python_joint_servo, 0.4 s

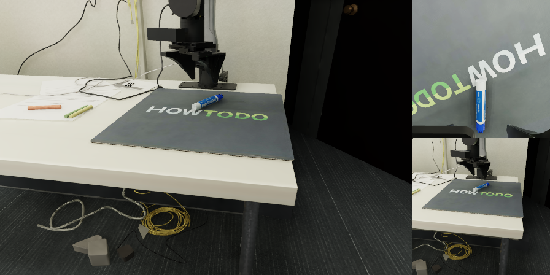R joints 2 83 60 -64 1 31, 208 30 85, 5 -1 -100, -48 -88 -2, 74. Camera 882 166 253, -88 -17 -45, -19 98 -1
arm.servo_j([0.040, 1.441, 1.044, -1.124, 0.009, 0.544])
arm.gripper.move(0.074)

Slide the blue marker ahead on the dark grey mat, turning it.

arm.servo_j([0.044, 1.455, 1.019, -1.151, 0.000, 0.567])
